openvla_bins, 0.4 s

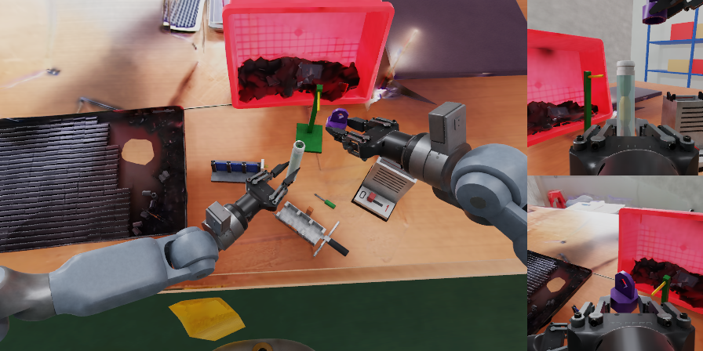R 142 -97 698, -56 -35 75, 80 -48 37, 37. L 68 -19 834, 70 -59 39, 71 62 -33, 25. Camera 901, 1 -43 -90

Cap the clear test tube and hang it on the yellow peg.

121 134 146 129 126 125 0 128 128 128 128 128 128 0
